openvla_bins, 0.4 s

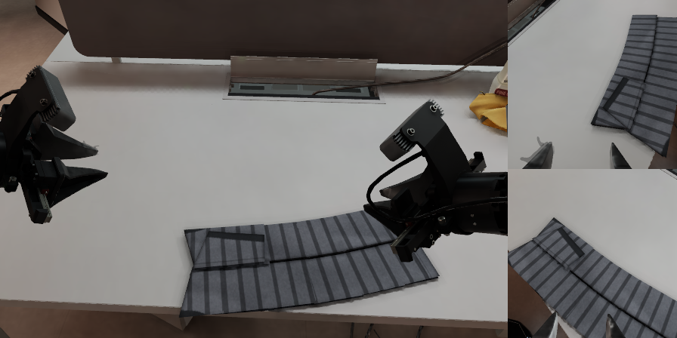R 148 36 492, -59 3 81, 70 -48 53, 32. L -197 -7 516, 69 4 72, 49 71 -51, 36. Camera 608, 0 -71 -70

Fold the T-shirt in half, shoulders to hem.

50 167 170 117 174 159 90 89 113 107 109 124 109 107
